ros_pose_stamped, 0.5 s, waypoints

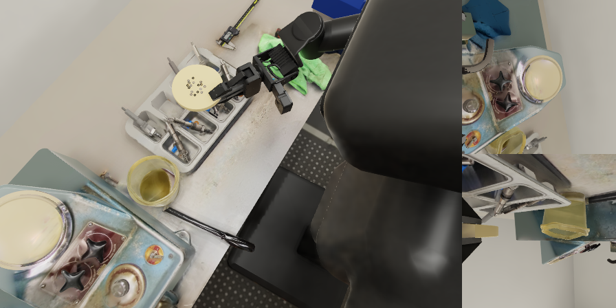R 362 -148 94, 56 83 -1, 3 0 100, 14. L 256 432 316, 77 -31 -56, -38 -93 -1, 107. Camera 164 143 726, 13 -26 -96, -88 -47 0
right_pose: {position: {x: 0.3624, y: -0.1478, z: 0.0943}, orientation: {x: 0.215, y: 0.679, z: 0.674, w: 0.197}}
right_gripper: {position: 0.0143}
left_pose: {position: {x: 0.2557, y: 0.4318, z: 0.3163}, orientation: {x: 0.867, y: -0.174, z: 0.459, w: 0.085}}
left_gripper: {position: 0.1066}

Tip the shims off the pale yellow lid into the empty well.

right_pose: {position: {x: 0.4084, y: -0.1602, z: 0.1069}, orientation: {x: 0.209, y: 0.676, z: 0.675, w: 0.210}}
right_gripper: {position: 0.0000}
